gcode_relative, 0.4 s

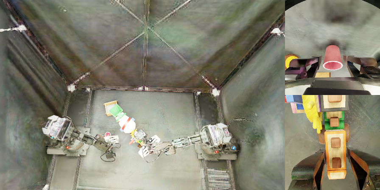R -30 -24 110, 23 20 -95, 71 -70 2, 31. L 45 245 29, 48 14 -86, -26 96 1, 51. Camera -219 11 1244, 44 0 -90, 3 -100 2

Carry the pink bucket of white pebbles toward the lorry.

T1 G91 G1 X0.0 Y0.0 Z0.0 A0.0 B0.0 C0.0 S0.0
T2 G91 G1 X-10.0 Y-3.4 Z18.1 A0.0 B0.0 C0.0 S52.0
